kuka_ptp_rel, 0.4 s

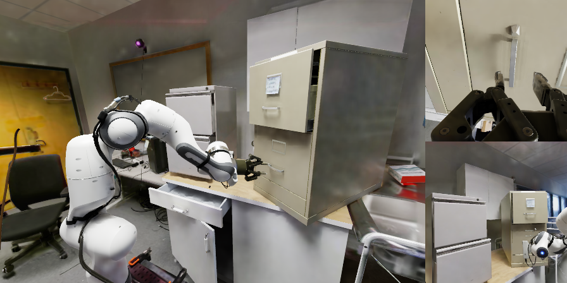R joints 12 6 -35 -121 -138 150 -121, 654 -325 232, 72 -67 -19, 13 -13 98, 41. Camera -168 -551 588, 81 54 -24, 54 -84 -5

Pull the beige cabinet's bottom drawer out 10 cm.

PTP_REL {A1 -2.62, A2 5.59, A3 0.61, A4 6.01, A5 -1.38, A6 2.46, A7 3.60}
GRIP(40.7)
